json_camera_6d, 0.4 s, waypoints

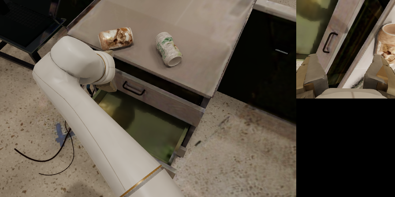R -114 -88 683, 19 -9 98, -7 -99 -7, 99. Camera 1330, 0 -50 -86
{"arm": {"position": [-0.114, -0.088, 0.683], "rotation": [-0.979, 0.059, 0.194, -0.075, -0.995, -0.073], "gripper": 0.099}}

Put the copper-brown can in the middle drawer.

{"arm": {"position": [-0.113, -0.222, 0.666], "rotation": [-0.954, 0.298, 0.014, -0.292, -0.943, 0.158], "gripper": 0.100}}
